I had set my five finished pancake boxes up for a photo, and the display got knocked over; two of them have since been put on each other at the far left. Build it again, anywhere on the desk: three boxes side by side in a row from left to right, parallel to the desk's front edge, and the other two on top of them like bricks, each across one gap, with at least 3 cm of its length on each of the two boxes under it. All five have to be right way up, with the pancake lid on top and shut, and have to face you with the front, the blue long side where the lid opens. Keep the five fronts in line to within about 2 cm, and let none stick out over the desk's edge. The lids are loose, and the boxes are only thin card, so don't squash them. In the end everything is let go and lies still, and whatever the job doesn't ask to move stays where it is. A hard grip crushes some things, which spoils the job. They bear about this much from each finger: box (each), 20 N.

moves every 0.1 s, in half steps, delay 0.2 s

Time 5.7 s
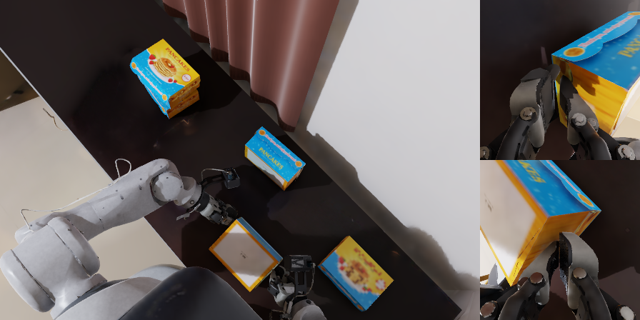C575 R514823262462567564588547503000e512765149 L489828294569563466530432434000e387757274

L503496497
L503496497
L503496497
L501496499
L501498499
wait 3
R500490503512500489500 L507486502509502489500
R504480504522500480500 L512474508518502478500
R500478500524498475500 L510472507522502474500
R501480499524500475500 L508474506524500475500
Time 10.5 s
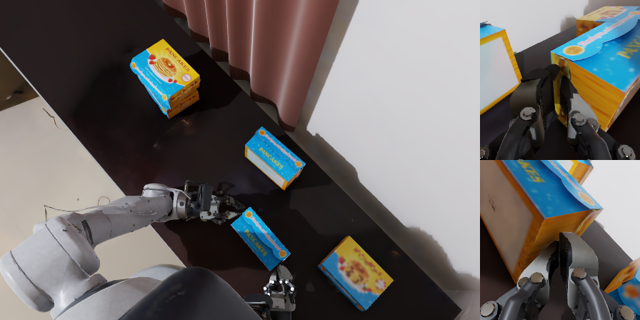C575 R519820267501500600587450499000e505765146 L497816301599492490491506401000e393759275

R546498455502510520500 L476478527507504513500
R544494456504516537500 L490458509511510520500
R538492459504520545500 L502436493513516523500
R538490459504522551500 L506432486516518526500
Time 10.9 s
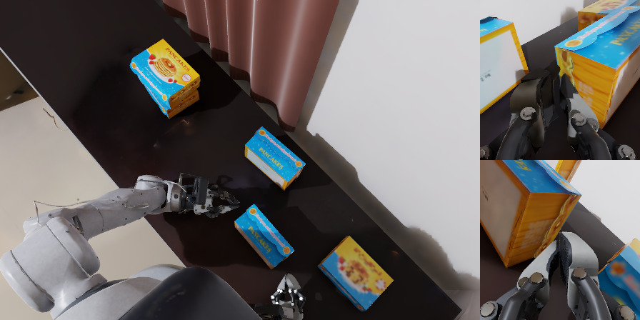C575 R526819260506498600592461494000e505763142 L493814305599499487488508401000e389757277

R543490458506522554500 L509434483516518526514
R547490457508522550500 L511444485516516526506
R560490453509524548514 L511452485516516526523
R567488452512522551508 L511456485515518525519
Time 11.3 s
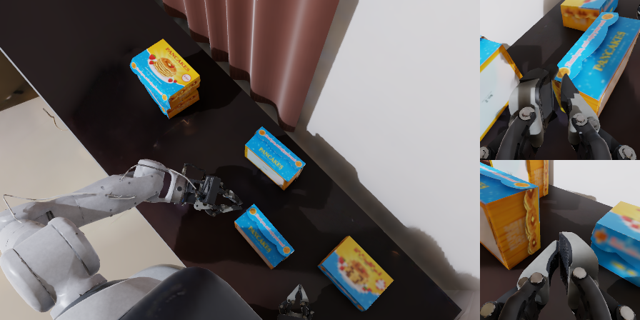C575 R534816253521499598598498479000e501761137 L495803301595521476473513405005e377750280

R577488448515522549518 L512464486515518525540e495472551
R584488447517522547512 L515470489516516523530e500470562
R590488444517522547522 L512476486515518525540
R596486444517522545516 L512480483515518525531
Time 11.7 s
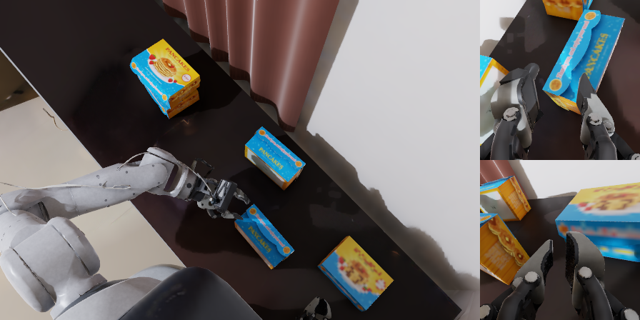C575 R548813244537500593586538466015e498759133 L497795298585542468459515410042e375746286

R591488451515522543522 L515484486516518526540
R585488460513520540515 L515488484516518526533e537478569
R576488470508518541522 L518494484516520526534e548474576
R572488477505518544515 L513506485517522530520
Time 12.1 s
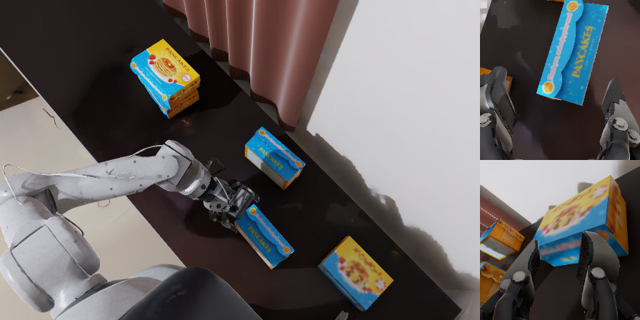C575 R566811234551504586561568460042e498757130 L499793294570561463445513418093e380744295

R565488491501518545509 L519518482520522533510
R561490501498516545500 L522528480520522536500
R552486515494512544500 L521526481514520530500e589494543
R546486523491510544500 L518522487512518522500e575484540
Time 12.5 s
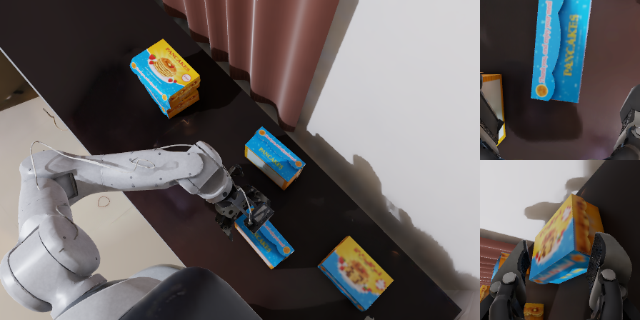C575 R580811230558522579528585456060e500756128 L501796290546580463430507429120e393743306

R538482533490508539500 L508514500509508513500
R535484535490508536500 L506502500
R534484540489508538500e539522548 L503500506
R535486541487508539500 L501500504e502480517
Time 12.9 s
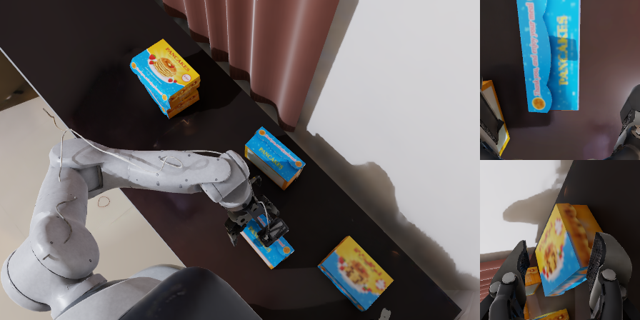C575 R587812235552547571495585447060e505758132 L503800286531588465423502436120e406742312

R532482538493506534500 L501500504e501476521
R530486532493506528500 L498500510
R518494516495504515500
R509490510
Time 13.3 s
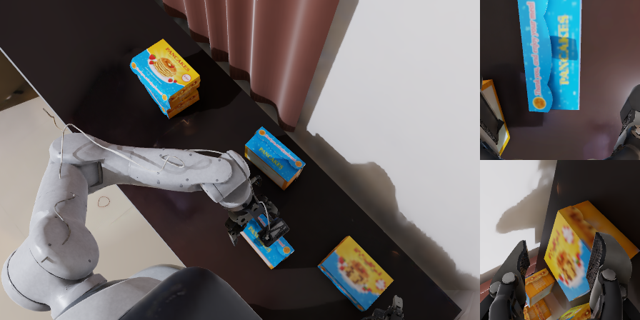C575 R592811241539566564470575441060e514761141 L503800287531588465423502436120e406739314

hold
hold
hold
hold
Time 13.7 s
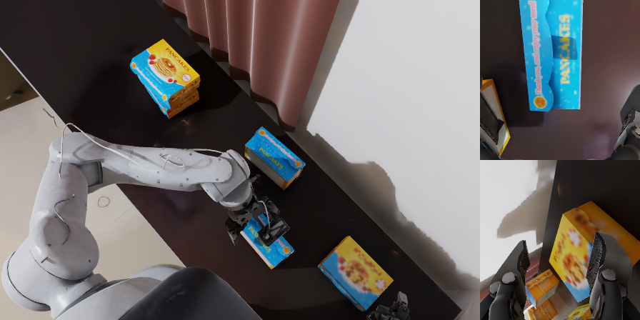C575 R594810243538568563467573440060e517762144 L503800287531588465423502436120e406739314

hold
hold
L509516495
L516534491499500501500
L521550481497500503500
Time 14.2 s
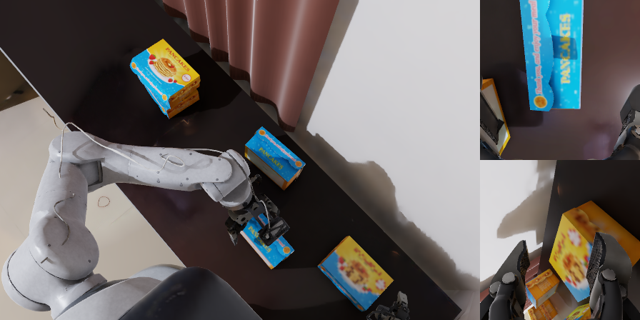C575 R594810243537568563466573440060e517762144 L504800287532588465423502436120e407739314

L524558478497498503500
L518556475e530510494
L515550478e526504498
L511540485501502501494
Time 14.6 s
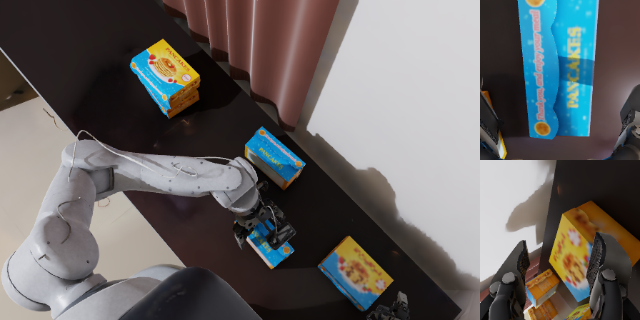C575 R594810243537568563466573440060e517762144 L508810284531588464424500435120e411743311

L511530485500502500494
L507516490500500500488
L500506494499500501488
L500500497500500500488e503494506
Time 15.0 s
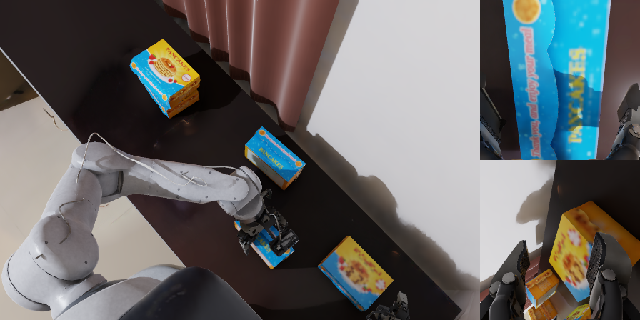C575 R594810243537568563466573440060e517762144 L510817282531588464424500435114e415744310

L500500497500502500488
L500500500500502500488
L499500499500500500488
L500500497500500500488
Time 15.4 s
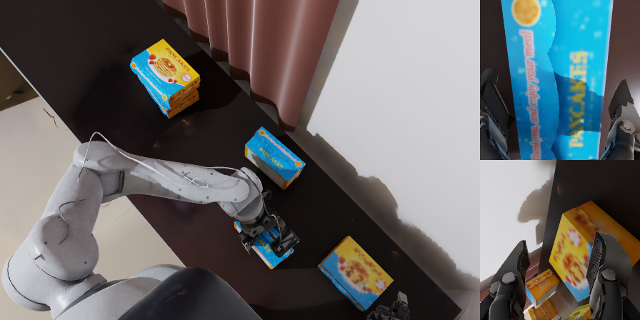C575 R594810243537568563466573440060e517762144 L511818281531588464424500435097e416744310

L500500497500500500488
L500500500500500500488
L500500500500500500494
L500500500500500500494
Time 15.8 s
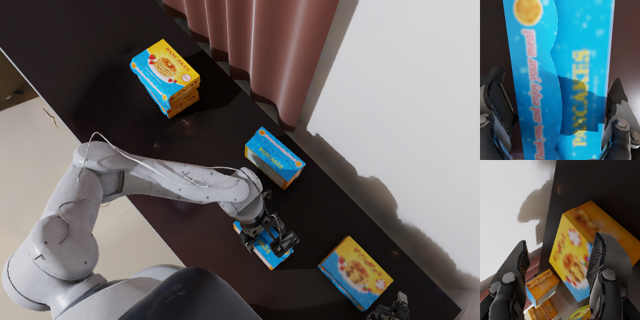C575 R594810243537568563466573440060e517762144 L510818281531588464424500435089e416744310

L500494500500500500494
L500488500500500500504
L501472501
L503458503
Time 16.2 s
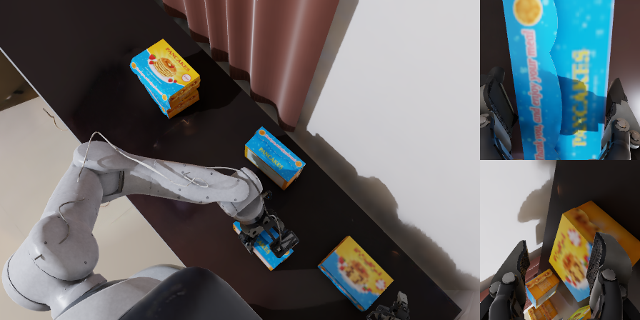C575 R594810243537568563466573440060e517762144 L510817281530588464424499435089e415744311

L506442503e500474524
L506436503e500470527
L503450506
L503466503
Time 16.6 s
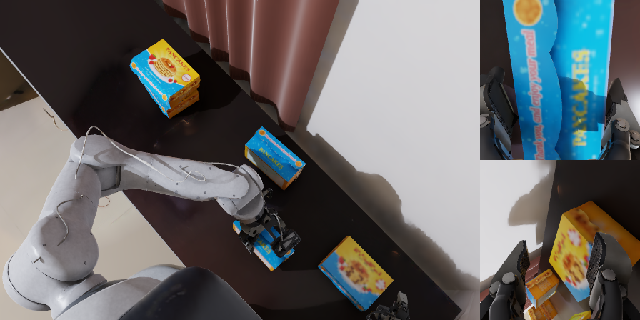C575 R594810243537568563466573440060e517762144 L510809281530588464424499435089e415741313

L503484503
L503492503
L501496504
L501496504
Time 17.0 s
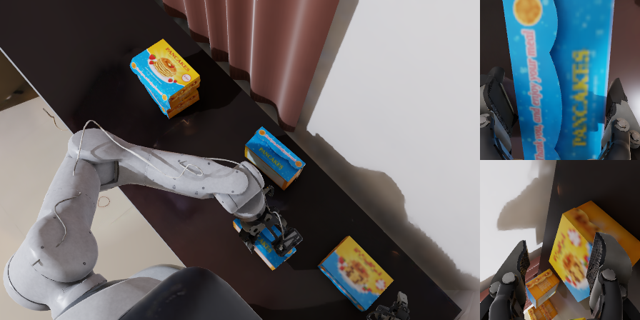C575 R594810243537568563466573440060e517762144 L510803281530588464424499435089e415738315

L503496503
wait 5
L482502516506500495500
L465504533510500488500
L437508556516500482500
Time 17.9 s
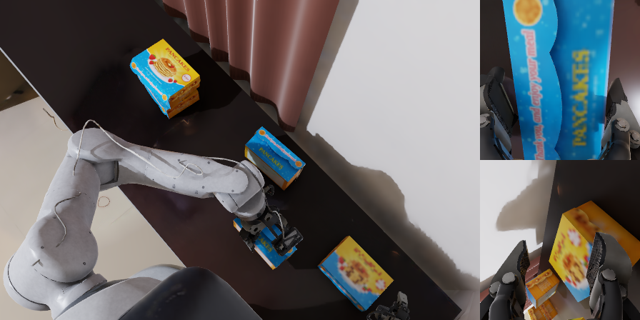C575 R594810243537568563466573440060e517762144 L510802282531588465424501435089e413737316

L422510569522500477500
L415512576524498475500
L414512572522498477500
L412512579525500477500
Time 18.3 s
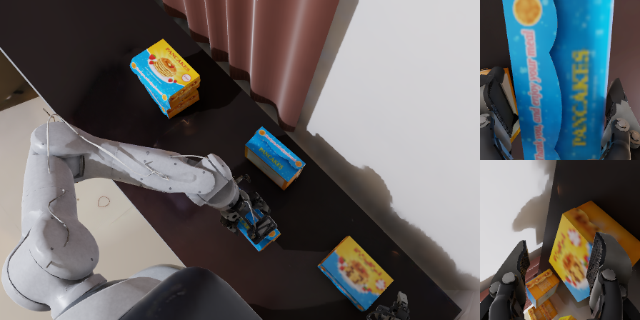C575 R594810243537568563466573440060e517762144 L499803294546586477426522437089e396730317

L413514583525500474500
L414516587525500474500
L413520586525500477500
L419522589525498480500
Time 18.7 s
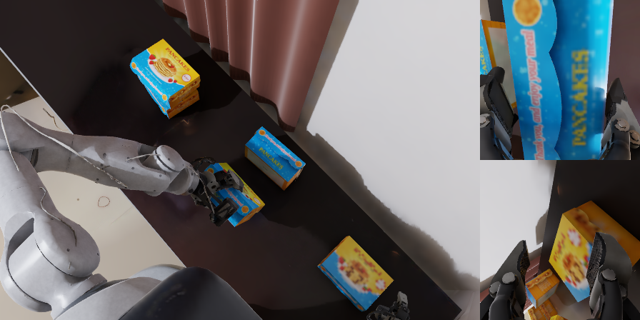C575 R594810243537568563466573440060e517762144 L485803311564576492434549443089e378715316

L423524588524498478500
L436524589525500477500
L443530591525498477500
L467532588525498474500
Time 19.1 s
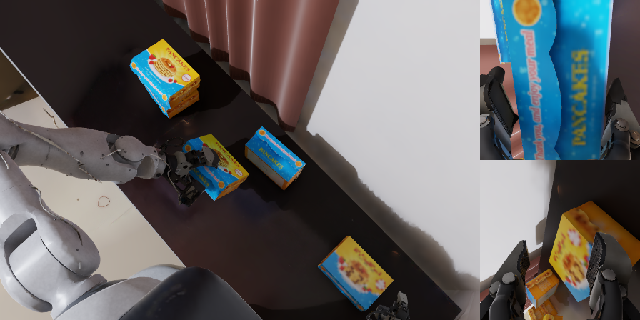C575 R594810243537568563466573440060e517762144 L470806332580560507449573456089e372708314

L480536581525498474500
L500536574522498477500
L513536570522498480500
L523530569521498478500e545600472
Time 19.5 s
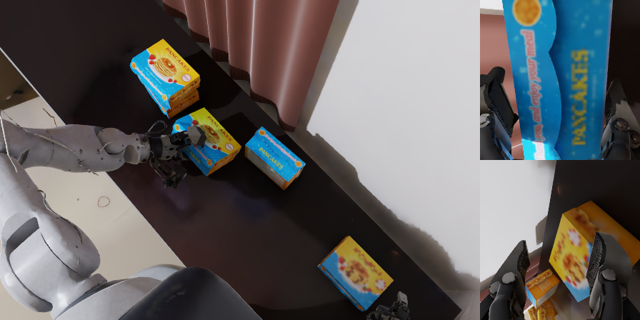C575 R594810243537568563466573440060e517762144 L466810347589543516463587468089e374717312

L523532566519498480500e561602468
L511540547513496485500
L506548527507498493500
L502542511
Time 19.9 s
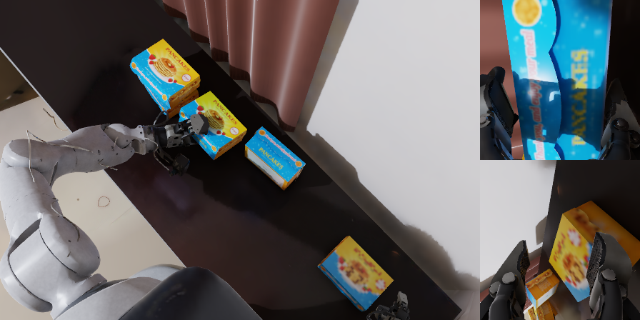C575 R594810243537568563466573440060e517762144 L470817359594526521477596481088e384735308

L501534507
L498518504
L500506503
hold
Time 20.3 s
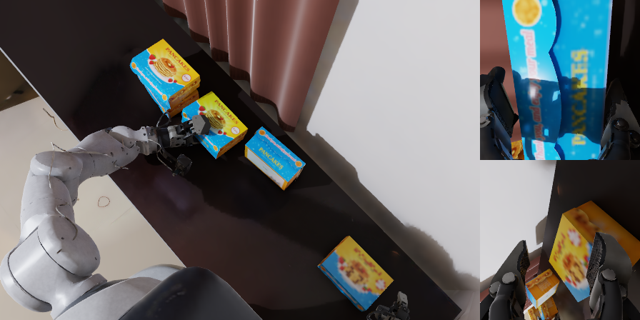C575 R594810243537568563466573440060e517762144 L471824362595524522479596483088e393744305

hold
hold
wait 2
L499500499500500500514
hold
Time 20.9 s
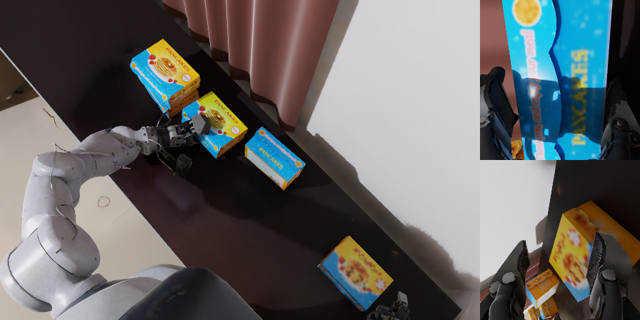C575 R594810243537568563466573440060e517762144 L470824362595524522479596483088e394744305

L500500500500500500496
L500500500500500500489
L500500500500500500492
hold
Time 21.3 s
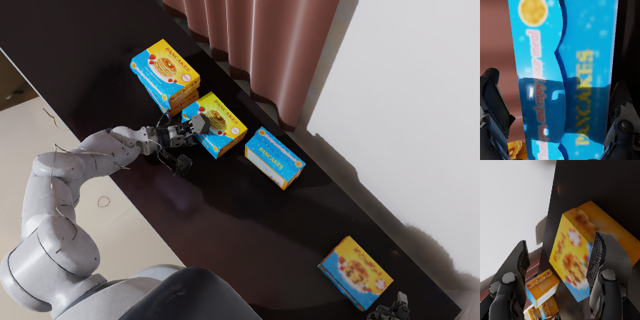C575 R594810243537568563466573440060e517762144 L470824362595524522480596483094e394744305

hold
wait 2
L500498500500500500508
L500498500500500500508
L499496499500500500509
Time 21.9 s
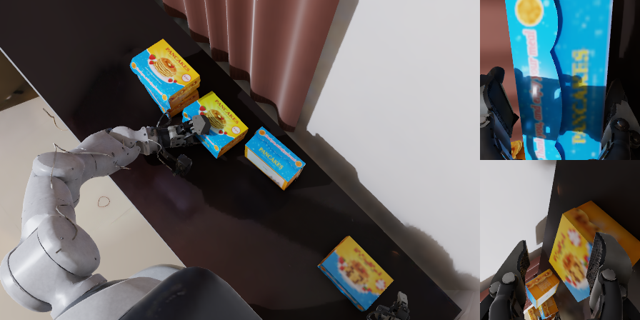C575 R594810243537568563466573440060e517762144 L471824362595524522480596483090e394744305

L497496497500500500505
L485500487
L474502475
L464502467
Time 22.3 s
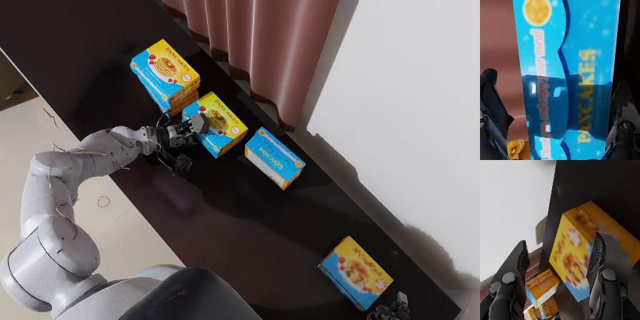C575 R594810243537568563466573440060e517762144 L470823361595524522480597483100e392743305

L460498463
L455484457493500507511
L452472454490500512511e418432502
L456464456488502514516e428426504
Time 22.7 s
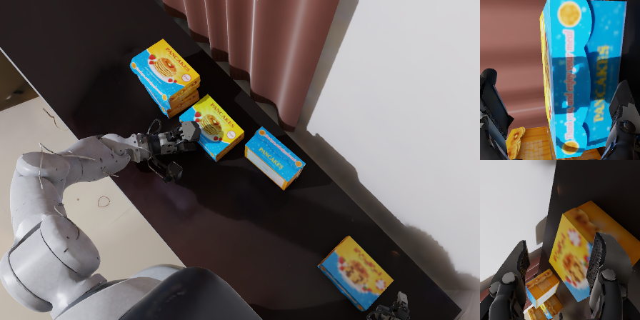C575 R594810243537568563466573440060e517762144 L463823356594524523479596483102e384739304

L465464462488502511511
L481478479493502507506
L493496490
L499500496
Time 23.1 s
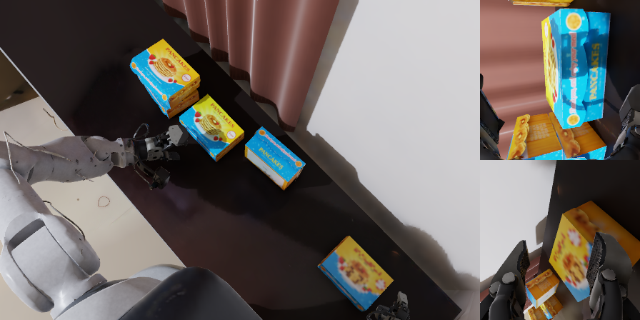C575 R594810243537568563466573440060e517762144 L455816349592533520472593476119e372727305

hold
hold
hold
hold
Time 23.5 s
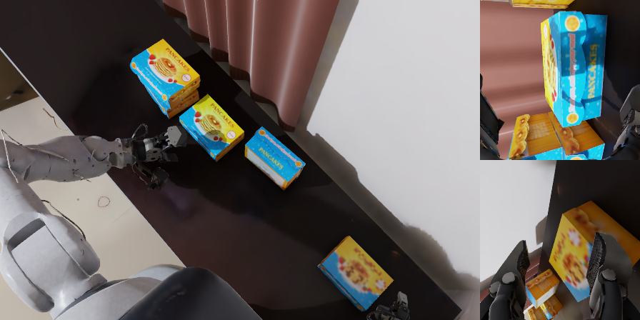C575 R594810243537568563466573440060e517762144 L455816348592534520471592475120e371725306

L489496524504494504500
L477492549508490509500
L463482583514484515500
L452476607516478518500
L449470615519478518500
L449472615519478518500
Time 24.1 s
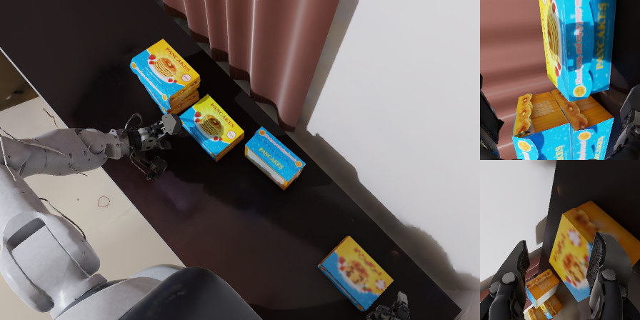C575 R594810243537568563466573440060e517762144 L449814360586540531466591478120e371721308

L474486595514484515500
L501498572508490509500
L525502548504496502500
L535500535
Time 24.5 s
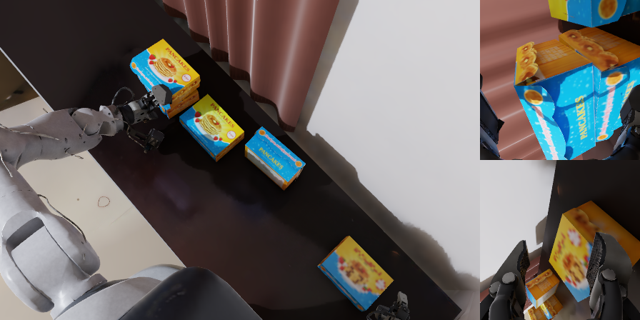C575 R594810243537568563466573440060e517762144 L441811381576546546457589482120e371718310

L534498525
L527498521
L511496509
L496494498
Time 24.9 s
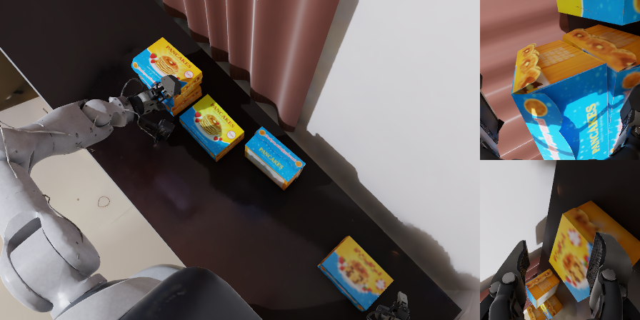C575 R594810243537568563466573440060e517762144 L447811387575545548457589483120e375722310

L478490485
L466486475
L474492481
L492500491
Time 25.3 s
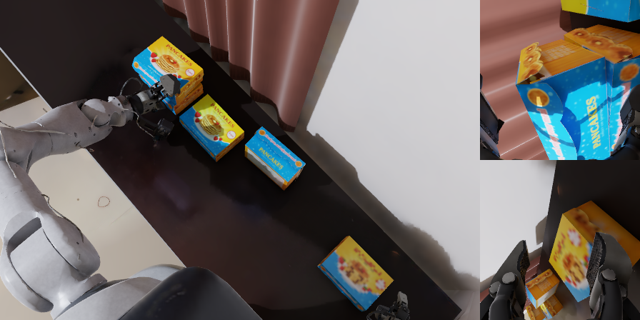C575 R594810243537568563466573440060e517762144 L444809385576545548458589483120e374720311

hold
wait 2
L480496513497492497500
L456492529493486495500
L422488551488478492500
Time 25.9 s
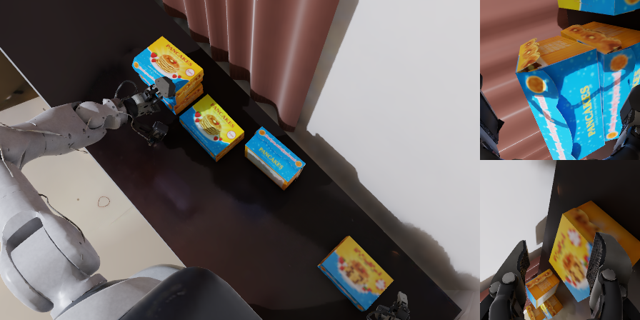C575 R594810243537568563466573440060e517762144 L442809385575545548458589482120e372718310

L401484567485472489500
L392484575485468489500
L395482575482466489500
L406480576481464488500
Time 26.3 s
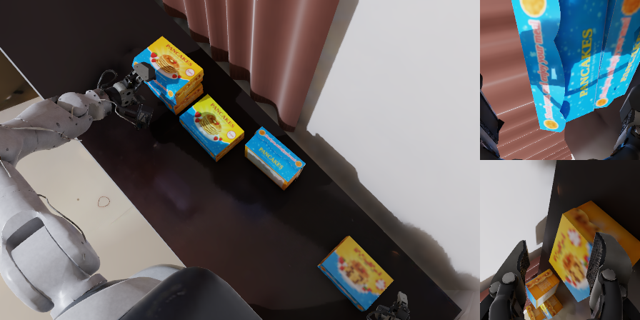C575 R594810243537568563466573440060e517762144 L427806395570545556469589467120e371717310

L418478576481462485500
L435474579479458484500
L446472580477454483500
L469468578477454481500
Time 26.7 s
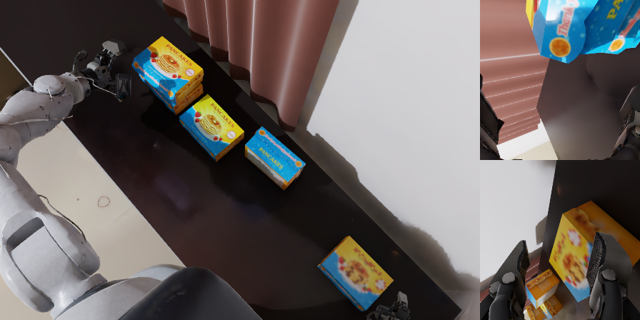C575 R594810243537568563466573440060e517762144 L409803410557549566489584447120e372717310

L483468576477454481500
L510468570477454481500
L529466563478454479500
L559468552478458479500
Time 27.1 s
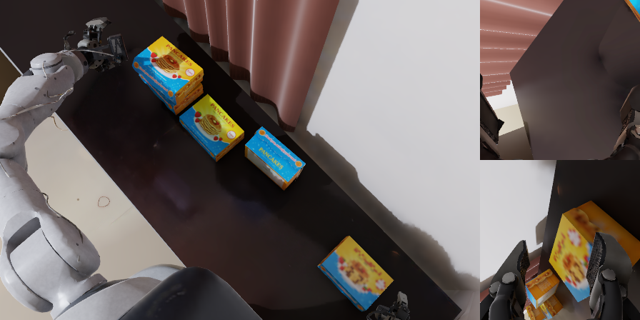C575 R594810243537568563466573440060e517762144 L402798424539557573520572433120e375718313

L573470544480460481500
L574472535484468482500
L567476531486474485500
L533486518493486493500
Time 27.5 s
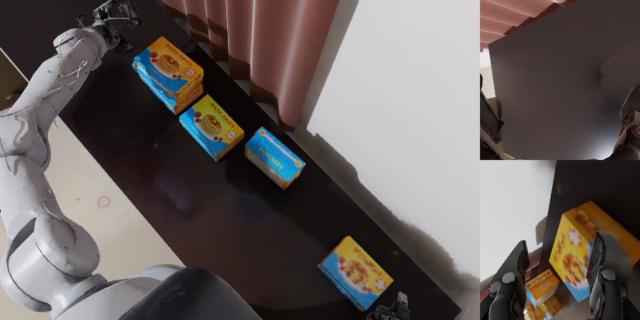C575 R594810243537568563466573440060e517762144 L411793434524565572548557433120e383721317

L518492508500496494500
hold
hold
hold
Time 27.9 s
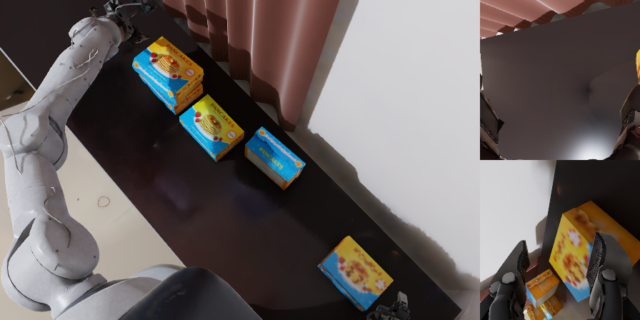C575 R594810243537568563466573440060e517762144 L418791437521567572557551436120e389723319

hold
L499522499
L499544499
L502542496
L504528496
L513510488
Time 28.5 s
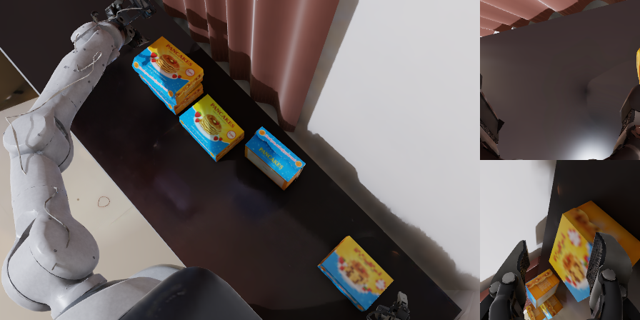C575 R594810243537568563466573440060e517762144 L418796437521566572557551436120e392725319

L522504477
L531500469
L533500464
L537500463
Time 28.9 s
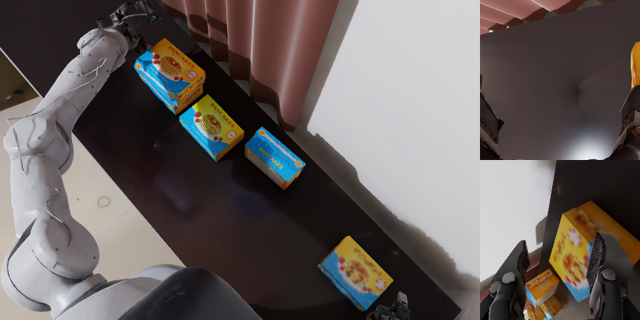C575 R594810243537568563466573440060e517762144 L421799434520566572558551437120e390726318

L537502463
L535500462
L533500459
L533500459
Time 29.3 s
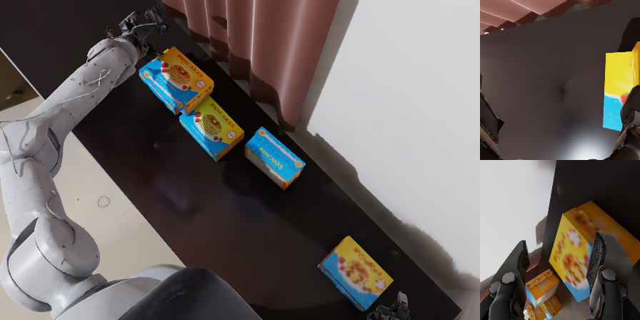C575 R594810243537568563466573440060e517762144 L429799426520566572558551437120e385726315

L534502460
L525500471
L516500479
L505490493
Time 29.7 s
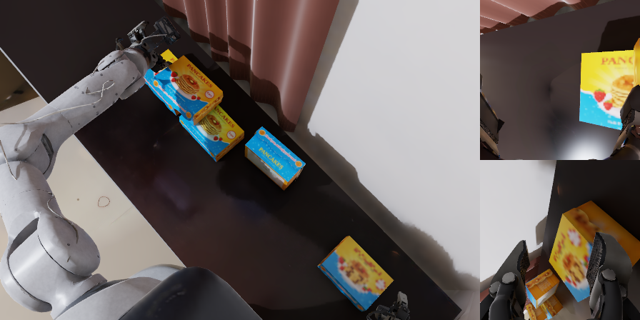C575 R594810243537568563466573440060e517762144 L434799419521566572558551436120e382725314

L499482501
L490462509
L488452511
L493466510
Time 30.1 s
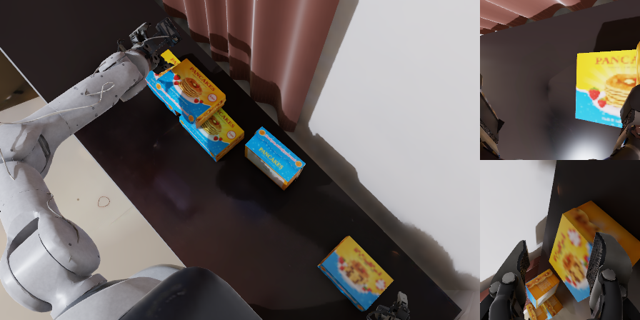C575 R594810243537568563466573440060e517762144 L435796418521567572558551436120e380724314

L499488501
L500502497
L501500499
hold
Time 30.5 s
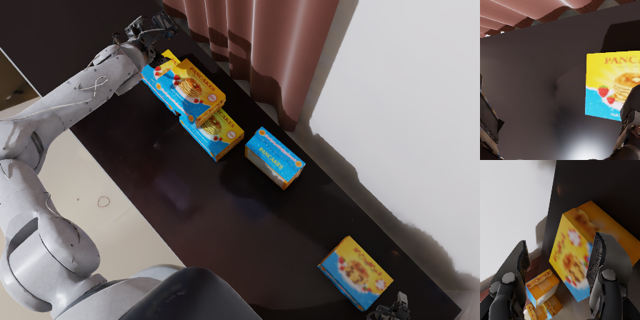C575 R594810243537568563466573440060e517762144 L433791419521566572557551436120e378720314

hold
L516492485497508506500
L534484469493514510500
L559470449491522514500
L575462434488528519500
L586460426486532521500
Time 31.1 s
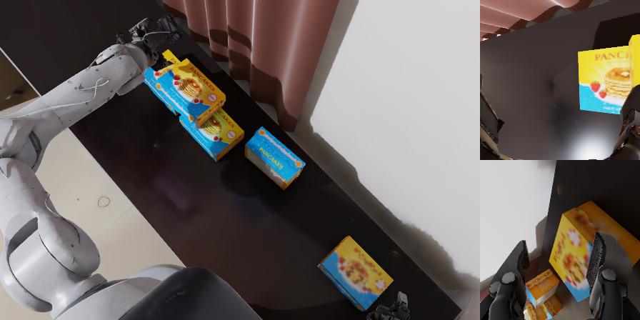C575 R594810243537568563466573440060e517762144 L438789414522570568550551431120e378719315

L591460424486532521500
L594468422486532521500
L595474420488534519500
L597484419486534521500
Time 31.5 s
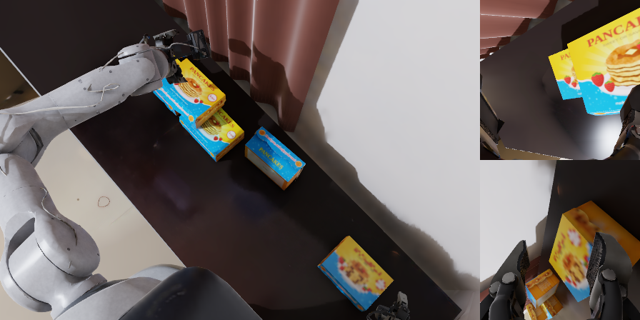C575 R594810243537568563466573440060e517762144 L453783399522581554525549417120e380716317

L597490419485534522500e567542514
L600496416485534519500
L601500415485534519500
L598510415484534521500
